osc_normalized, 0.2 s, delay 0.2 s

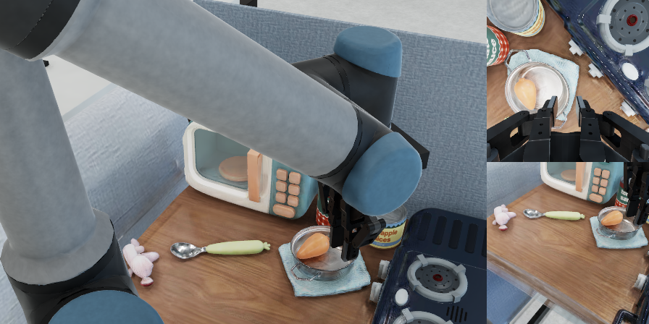R 367 -113 87, 0 0 -100, -64 -77 0, 24. Camera -264 -266 647, 75 36 -56, 44 -90 0

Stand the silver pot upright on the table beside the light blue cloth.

[0.003, -0.003, -0.114, 0.000, 0.000, 0.000, 0.43]
